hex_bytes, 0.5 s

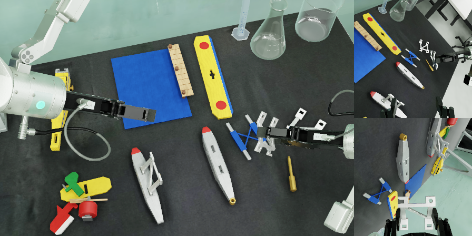R 174 696 392, -78 51 36, -60 -77 -22, 55. L -71 570 366, 68 68 28, 71 -51 -49, 71. Camera 821, 0 85 53, 100 0 0

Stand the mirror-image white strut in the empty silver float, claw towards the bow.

7D790A83369D635987C9A9879D28B66F59115E2000
